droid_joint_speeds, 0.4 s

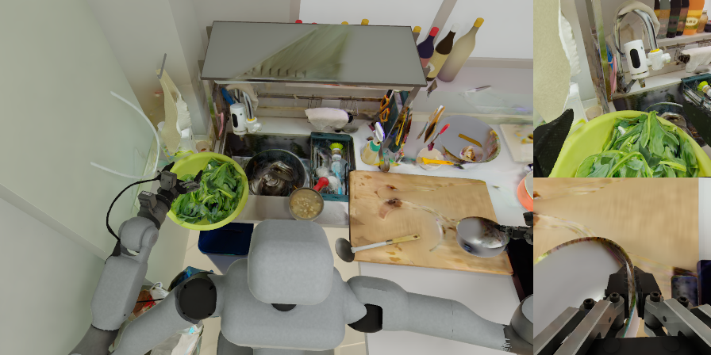R joints -31 -21 -30 54 77 -23 -70, 315 -761 166, 54 19 -82, 9 -98 -17, 9. L joints 124 -36 -108 -139 -87 32 2, 421 334 315, 93 -24 -28, -25 -97 -1, 100. Camera -136 27 1216, 50 4 -86, 6 -100 -1

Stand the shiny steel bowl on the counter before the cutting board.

[0.28, -0.28, -0.71, 0.21, 0.48, 0.34, 0.13, 1.00, 0.00, 0.00, 0.00, 0.00, 0.00, 0.00, 0.00, 0.00]
